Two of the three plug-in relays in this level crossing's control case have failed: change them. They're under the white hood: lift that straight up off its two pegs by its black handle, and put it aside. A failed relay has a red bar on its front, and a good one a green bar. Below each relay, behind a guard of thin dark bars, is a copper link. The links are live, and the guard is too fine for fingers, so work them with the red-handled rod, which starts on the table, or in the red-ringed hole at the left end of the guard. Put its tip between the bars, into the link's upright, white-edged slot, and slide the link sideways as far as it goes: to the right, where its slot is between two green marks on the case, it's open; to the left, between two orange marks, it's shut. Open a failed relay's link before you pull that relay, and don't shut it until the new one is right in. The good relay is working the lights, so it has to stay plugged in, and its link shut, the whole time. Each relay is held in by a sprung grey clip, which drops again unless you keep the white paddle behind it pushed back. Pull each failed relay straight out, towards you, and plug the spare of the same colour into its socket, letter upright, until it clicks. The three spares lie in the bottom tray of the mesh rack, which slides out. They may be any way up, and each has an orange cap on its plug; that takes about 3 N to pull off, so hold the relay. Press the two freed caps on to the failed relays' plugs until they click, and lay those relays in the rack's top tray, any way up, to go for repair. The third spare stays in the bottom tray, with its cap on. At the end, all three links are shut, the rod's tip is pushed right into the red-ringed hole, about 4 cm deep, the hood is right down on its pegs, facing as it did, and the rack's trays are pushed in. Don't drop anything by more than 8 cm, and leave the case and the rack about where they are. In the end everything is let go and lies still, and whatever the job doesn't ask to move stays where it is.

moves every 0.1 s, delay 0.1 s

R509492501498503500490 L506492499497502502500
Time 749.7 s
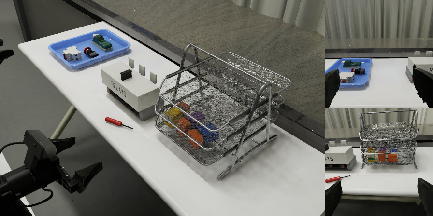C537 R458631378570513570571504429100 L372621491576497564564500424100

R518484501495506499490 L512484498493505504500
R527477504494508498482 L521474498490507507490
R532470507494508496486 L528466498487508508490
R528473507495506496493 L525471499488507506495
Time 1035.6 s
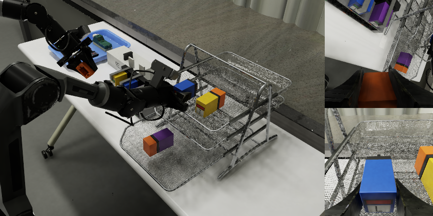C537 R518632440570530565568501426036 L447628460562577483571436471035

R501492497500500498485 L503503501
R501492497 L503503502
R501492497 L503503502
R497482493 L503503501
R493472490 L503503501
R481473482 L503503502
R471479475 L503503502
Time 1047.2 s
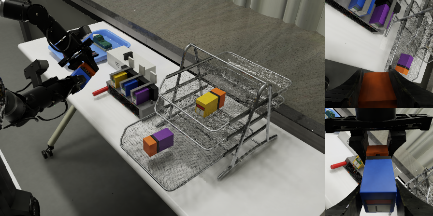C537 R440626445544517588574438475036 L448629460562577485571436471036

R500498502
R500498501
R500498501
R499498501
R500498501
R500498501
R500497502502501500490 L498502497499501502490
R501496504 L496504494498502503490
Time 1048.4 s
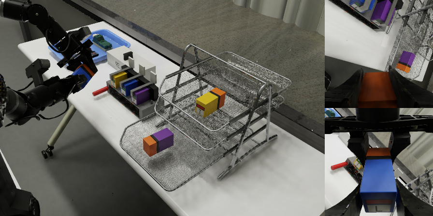C537 R440626447544517588574438475036 L447630459560578483572438471036

R503492505502501498490 L492508488497504505490
R503492503502501498490 L492508487498504505490
R503492502502501498490 L492508486498504505490
R503492502502501498490 L492507486498504505490
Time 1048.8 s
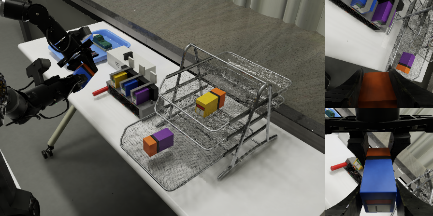C537 R440626448544517588574438475036 L447630460560578483573438471036

R502495501501500498490 L495504491499503502490
R502498500 L498502495500502500490
R501498500 L501500499500501499490
R501498499 L503498502501500498490
R500498499 L502499501
R500498499
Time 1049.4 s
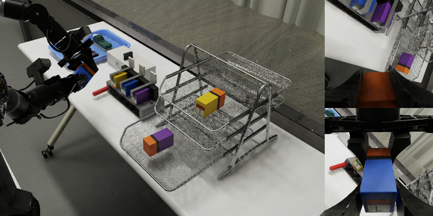C537 R441626448544517588574437475036 L448629460561578484572437471036

R500498499 L501499500500500499525
R500498499 L501499500500500499525
R500498499 L501499500500500499517
R501498499
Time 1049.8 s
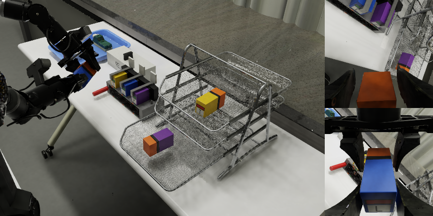C537 R441626448544517588574437475036 L448629460561578483572437471058

R500498499
hold
hold
hold
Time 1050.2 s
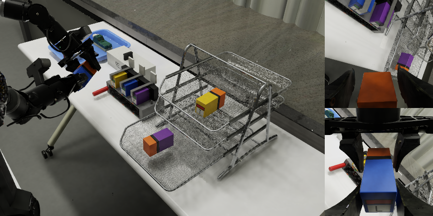C537 R441626448544516588573437475036 L448629460561577483572437471059

hold
L494494502
L488487504
L483482504
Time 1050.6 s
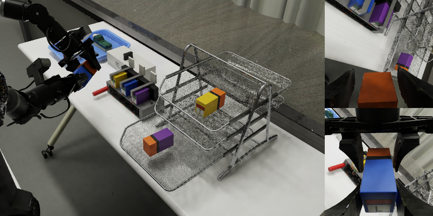C537 R441626448544516588573437475036 L448628460562577483571436471059

L482482504
L483486505
L485490505
L487492505
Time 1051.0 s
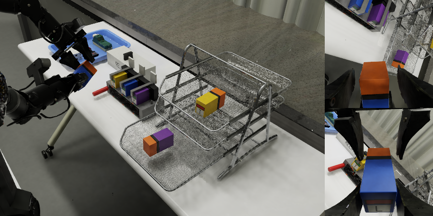C537 R441626448544515588573437474036 L444622460563576483570435471059

L489494504
L490495504
L491495504
L491495504
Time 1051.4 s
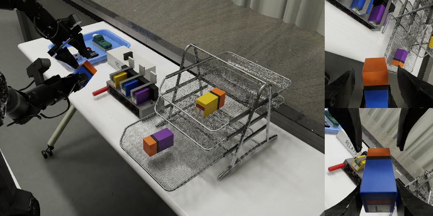C537 R441626448544516588573437474036 L441619461563576483570435471059

L492495503
L494497503
L496499503
L497500503
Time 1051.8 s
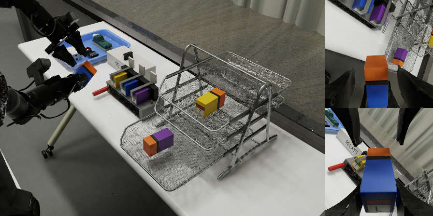C537 R441626448544516588573437474036 L439618461562576483571435471059

L497500503
L498500503
L498500503
L498500502
L498500502
L498500503
L498500503
L498500502
L498500502
L498500502
L498500502
L498500502
L498500502
L499500502
hold
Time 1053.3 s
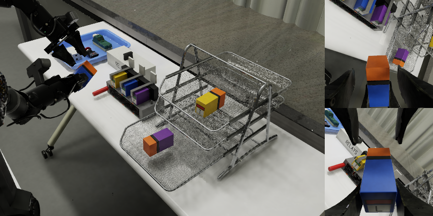C537 R441626448544516588573437474036 L439618462562577483571436471059

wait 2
R511499492502502504490
R522498485504503508490
R531498479507505510490
R535500477507506511490
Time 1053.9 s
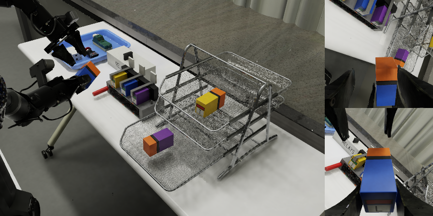C537 R445625445546515587575442470036 L439618462562577483571436471059

R532501479507505511490
R533501479507506511490
R533501478508506512490
R531502479507506511490
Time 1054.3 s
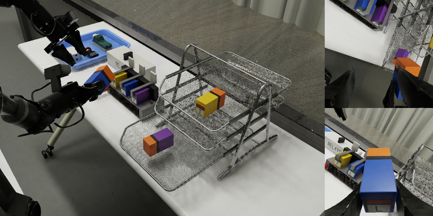C537 R457624437552512585579455458036 L439618462562577483572436471059

R533502478507507511490 L499506503502500497500
R534503478508508511490 L499511506504499494500
R532503479507508511490 L499514507505499493500
R533503479508509511490 L500519509506498491496
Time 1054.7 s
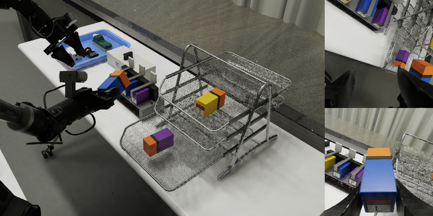C537 R468623429558510581579469447036 L438620463564576485570435470059

R535502478508509511490 L500523511509498489500
R533503479507509510490 L500522512509498490500
R534502479508509510490 L500522513511498490500
R537502479508510510490 L500522513513497490500
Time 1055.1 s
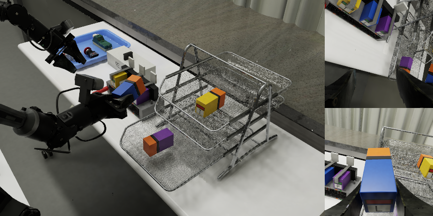C537 R479622422565509575576484437036 L437627466571570492564431466056

R536502481508510510490 L500522513514497491500
R539503492506508509490 L500521512515498493494
R543502504505507509490 L500521513516498494494
R544501510504506508490 L499522512517498495500
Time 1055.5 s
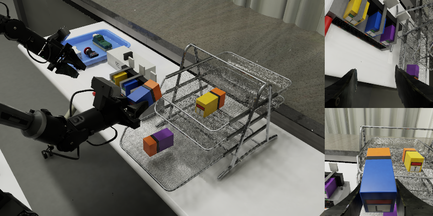C537 R489622417571509570570497429036 L436634470577564503559431458052

R542500517502504506490 L499524512517498497500
R540500523500503505490 L499526513518498499500
R537500525499502504490 L499525512518499499500
R537500526499502504490 L499523511519499500500
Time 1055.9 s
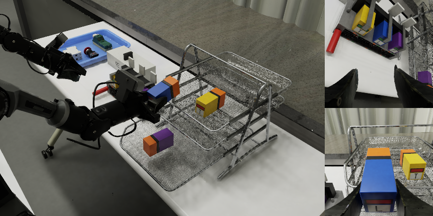C537 R501623423572513568569502427036 L435640474579559516558436449050

R538499526499502504490 L499523511520499501500
R535498522499502503490 L499520510519500502500
R531502519498502504490 L498521512521499503494
R528506517497502505490 L498523513524500504494
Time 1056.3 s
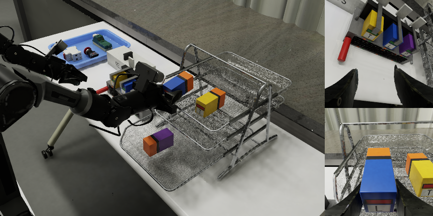C537 R511625432571518568569502427036 L434646477578556527559446440049

R524508514497502506490 L497524513527500505500
R522508511497503507490 L497523513527500505500
R516501505499503504490 L497521512528500506500
R511494501501503502490 L497520512528500506500
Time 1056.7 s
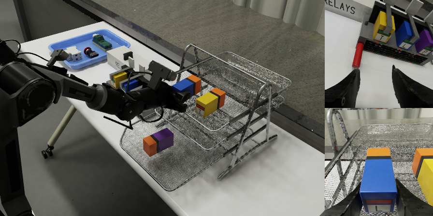C537 R517631438569527567569502428036 L434654481575553540562465430045

R508489498502503500490 L497517511527501507495
R507488497503503499490 L496516511526501507495
R507488497503503499521 L497511508523501506500
R507488497503503499521 L498508506519501504500
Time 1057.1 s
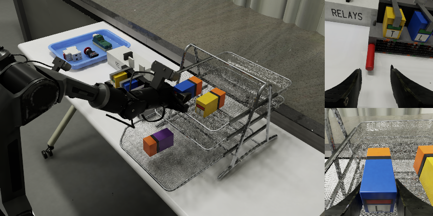C537 R517631439569529566569502427039 L433660484570548553565488425041

R507488497503502499515 L499502504513502502500
R506490496502502500500 L500498502509502500500
R498487489504503498500 L501496501507502499500
R491483482506503496500 L501497501506502499500
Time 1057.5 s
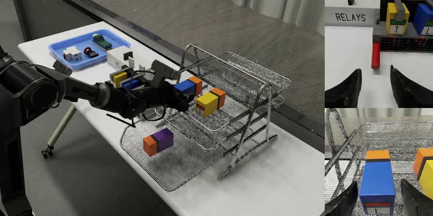C537 R518630439569528567569502428055 L432662485569545557565497424041

R481484473506503495500 L501497500506502499500
R475488469506503495500 L501497500506502499500
R475492471505502496500 L501497500506502499500
R474496470504502497500 L501497500506502499500
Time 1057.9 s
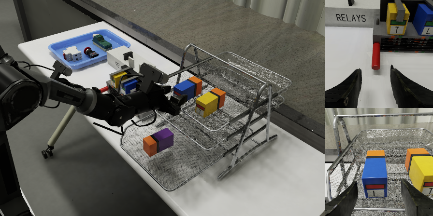C537 R511627431571521567568502427055 L432662485569545557565497424041

R473498469504503497500 L501497500505502499500
R472500468504503497500 L501496500505502499500
R476504465502502497494 L501496500505502499500
R480508462500501497494 L501497500505502499500
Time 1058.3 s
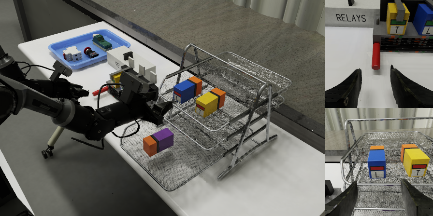C537 R501626422572515568569502427055 L432662485569544557565497424040

R484510461498501497500 L501497500505502499500
R492515460497501499487 L501496500505502499500
R498519459495501500487 L501496500505502499500
R502520463495501501493 L501496500505502499500
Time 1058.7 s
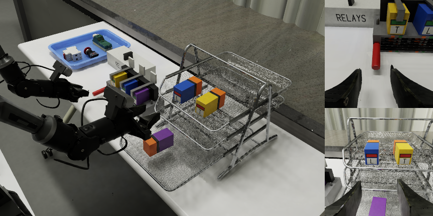C537 R495628410571513569570497428042 L432662485569544557565497424041

R503521463495501503488 L501497500505502499500
R504523461495501504489 L501497500505502499500
R504520467497502505494 L501497500505502500500
R504521466497503507488 L501498499504502500500
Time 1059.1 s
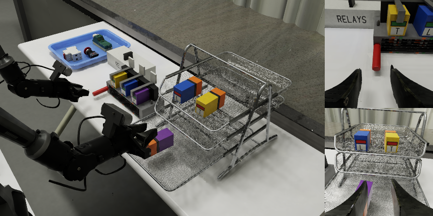C537 R494632398570517570571492430028 L432662486569544558565498424041

R505522463497505508488 L500498499504502500500
R506520468498505508494 L501498499504502500500
R505520471499505508491 L501498499504502500500
R506518472500506509491 L500498499504502499500
